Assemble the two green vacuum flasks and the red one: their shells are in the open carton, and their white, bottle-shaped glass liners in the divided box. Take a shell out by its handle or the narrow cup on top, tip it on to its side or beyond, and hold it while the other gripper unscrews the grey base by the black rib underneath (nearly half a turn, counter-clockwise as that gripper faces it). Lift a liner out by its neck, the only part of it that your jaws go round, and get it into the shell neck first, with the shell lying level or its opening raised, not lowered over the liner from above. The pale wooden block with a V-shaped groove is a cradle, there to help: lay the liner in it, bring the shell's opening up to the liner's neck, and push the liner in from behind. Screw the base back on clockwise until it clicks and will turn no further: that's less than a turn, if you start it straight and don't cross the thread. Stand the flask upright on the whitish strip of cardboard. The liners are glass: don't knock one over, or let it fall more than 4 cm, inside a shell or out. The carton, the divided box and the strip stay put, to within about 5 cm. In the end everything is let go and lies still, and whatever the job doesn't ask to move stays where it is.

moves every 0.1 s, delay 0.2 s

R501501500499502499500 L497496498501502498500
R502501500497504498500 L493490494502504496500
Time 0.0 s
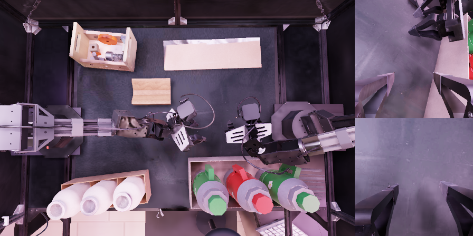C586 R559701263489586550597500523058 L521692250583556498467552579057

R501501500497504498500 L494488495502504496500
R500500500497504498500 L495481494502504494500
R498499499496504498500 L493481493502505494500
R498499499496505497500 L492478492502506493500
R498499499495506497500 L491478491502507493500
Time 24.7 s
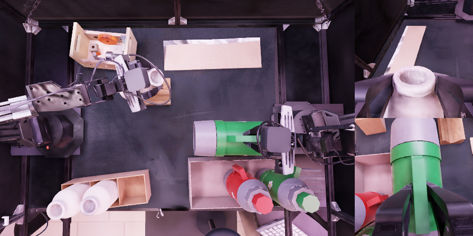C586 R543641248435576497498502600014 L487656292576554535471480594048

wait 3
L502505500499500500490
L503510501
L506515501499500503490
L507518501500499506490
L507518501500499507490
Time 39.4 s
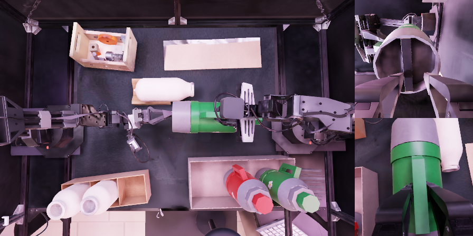C586 R527658265436577497499503600014 L497674264600503502503400500029

L508495494
L506495495
L504494495
L504494496
L504494495
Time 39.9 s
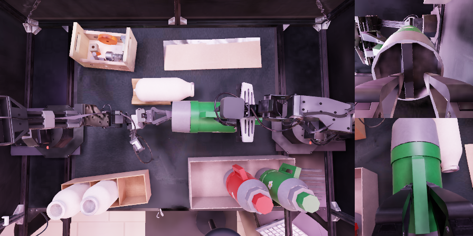C586 R526658265435576498499502600014 L499673263600502500502400501029

L503496496
L501497497
L501498499
hold
hold
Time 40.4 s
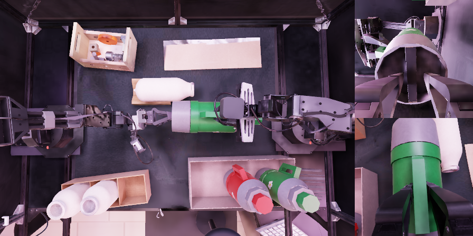C586 R526658265435576498499502600014 L500672262600501499501400500029

L500499500500500500471
L500500500500500500471
L500499500500500500485
L499499500500500500488
L500500500500500500488
L500500500500500500488
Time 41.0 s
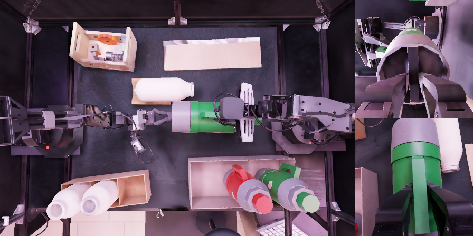C586 R526658265435576497499502600014 L500672262600501499501400500013

L500500500484500501490
R501499500 L500499500468500501490
R502499500 L500499500453500501490
R502499500 L500499501446500501490
R502499500 L500498502444500501490
R503499501 L500498503444500501490
R504500502 L500498504444500501490
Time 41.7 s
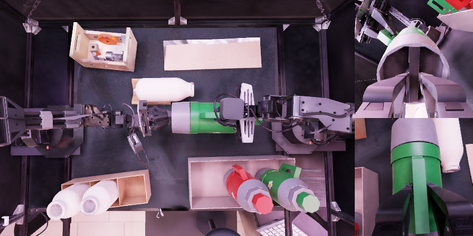C586 R526658264435576497498502600014 L500672262600501499502427568013

R504500502 L500498504444500501490
R504501501 L501499506445499501490
R504501501 L501499506445499501490
R504502502 L501500507444499501490
R504502501 L501502507444499501490
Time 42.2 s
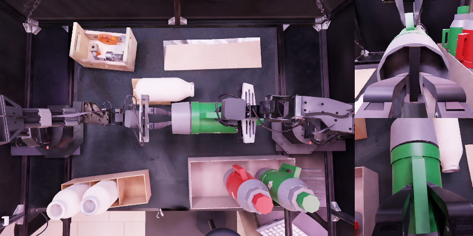C586 R527657264435576497498502600014 L500672261600500498502522598013

R504503501 L501502508444499502490
R504502501 L500502508444499502490
R503502501 L500502509448499502490
R503502501 L501502508453498501490
R502501500 L501503507472498501490
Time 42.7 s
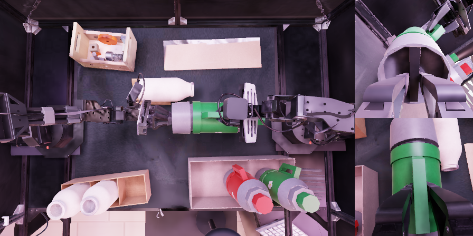C586 R528658265435576498499502600014 L500672261600499498502591541013

R501502499 L500503507490498501490
R504502499 L497503506
R506501499 L494503506
R509501500 L489502507
R511502500 L483501508
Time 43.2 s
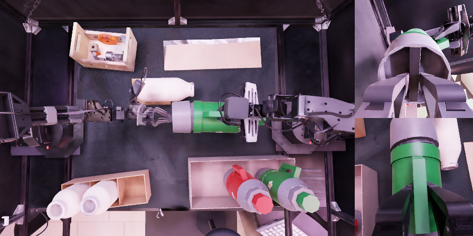C586 R529658265435576498499502600014 L499672261600499499501597525013

R512503502 L481501508
R509503503 L486501505
R507505505 L487500505503500500490
R507507506 L484499505504500500490
R508508508 L482497507505499500490
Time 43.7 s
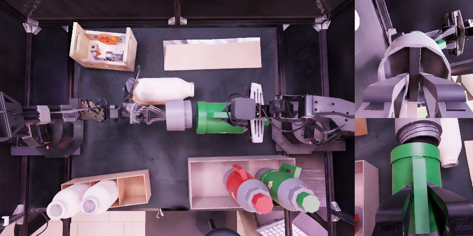C586 R532658265435576497498502600014 L494672263600499500501597525013

R508507509 L482498508505499500490
R507507508 L482498508505499501490
R506507508 L481498508505499501490
R505505505 L487501505504499501490
R504506507500500500490 L487501506504499501490
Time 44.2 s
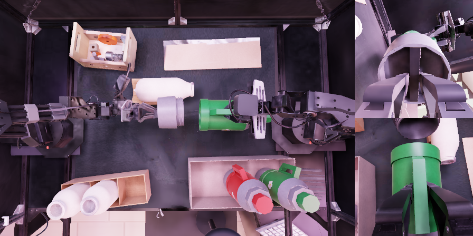C586 R535660267435576497498502600014 L487669265600499500501596529013

R504507507 L485502506505500501490
R504508509 L482501508506500501490
R504509509 L482502509505499501490
R504509508 L482500508505499500490
R505508508 L482501507505500501490
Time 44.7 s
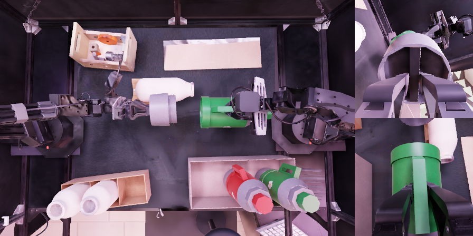C586 R536661270434575497497501600014 L482668267600499500501594533013

R505509508 L482500508505500501490
R504509508 L483501509505499501490
R504507506 L488502505504499501490
R503507506 L487504505503499501490
R503510507 L485505506504499501490
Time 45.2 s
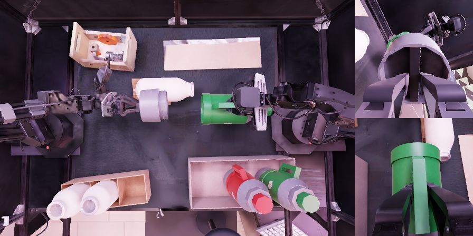C586 R537663273434575497497501600014 L475666270600498500502592539013

R503511508 L483505509505499501490
R503511509 L482506509505499501490
R503511508499501500490 L482506508504500501490
R504511508 L483506508504500501490
R503510508 L483505508505499501490
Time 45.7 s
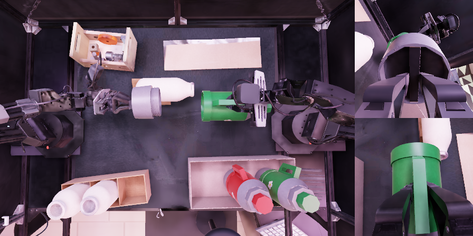C586 R537665275434575497496501600014 L469666273600498500502590543013

R503511508 L482505507505499501490
R503509505 L488505504503499501490
R503509505 L488507505503499501490
R503510506 L487509506503500501490
R502512506 L484510508504499501490
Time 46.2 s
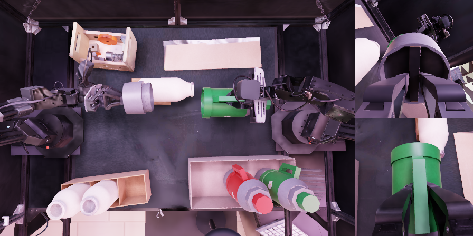C586 R538668278433574497496500600014 L463666275600498500502588548013

R503511508 L484511509505499501490
R503511507 L484511507504500501490
R503511507498500499490 L484511508504499501490
R503512507 L484511508504499501490
R503512507 L484511507504499501490
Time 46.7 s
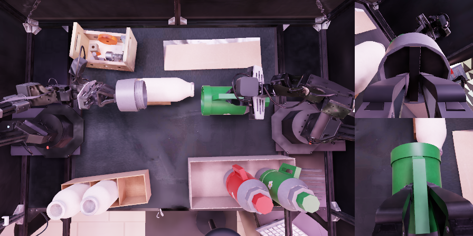C586 R538671281433574497496500600014 L457668279600498500501584554013

R502509504 L489509504
R502509503 L490510504502499501490
R502511504 L489512504503500501490
R502511506 L487514507503499501490
R503512507 L486514508503499500490
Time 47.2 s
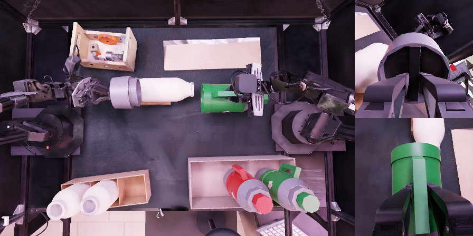C586 R538673283433574496495501600014 L452671281600499500501581558013

R502512507 L487513507503499500490
R502511506 L487512508504499500490
R502511506 L487512509504499500490
R502511505 L487511509504499499490
R503509503 L491508506503499499490
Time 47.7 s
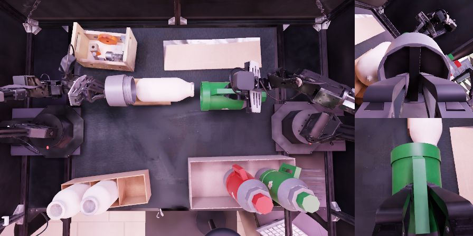C586 R538676286433574497495500600014 L447676284600500500500578562013

R503508503 L492508505
R502509503498500500490 L493509505503500500490
R502510503 L492510506503499500490
R502509504 L493509505503499500490
R502508504 L493509505
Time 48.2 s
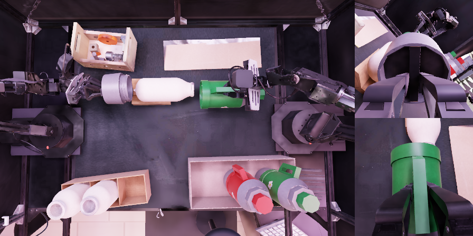C586 R537679287433574496495500600014 L443680286600500500500576566013

R502508502 L494508504502499499490
R503508502 L494507504
R503507502 L495506503502499499490
R503507502 L495506503502500499490
R502506501 L495505502
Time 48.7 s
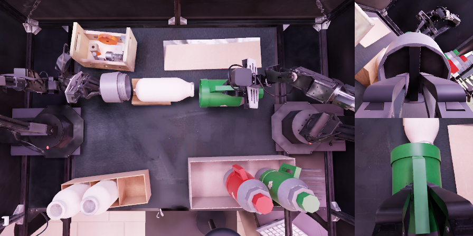C586 R537680289433574496495500600014 L441682288600500500500574567013

R503507501 L495505502502499500490
R503506501 L496505502
R503506501 L496505502
R503506500 L497504502502499499490
R502505500 L497505502
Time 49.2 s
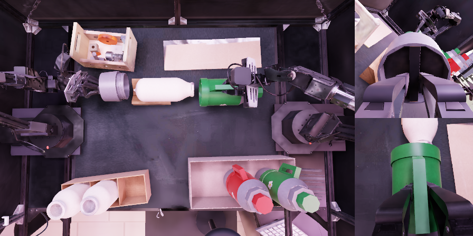C586 R537681290433574496495500600014 L440684289600500500500573568013

R502506500 L497504501
R503506501 L496504501
R503506501 L496504501
R503506500 L496504502502499499490
R502505500 L497504501
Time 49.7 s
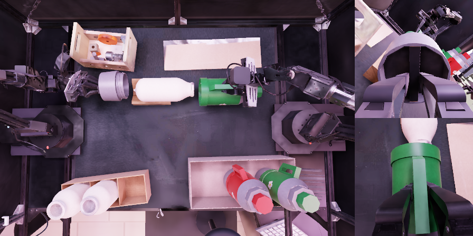C586 R537682290433574496495500600014 L439685290600500500500572569013

R502505500 L497504501
R503505500 L497503500
R503504499 L498502500
R503504499
R503504499
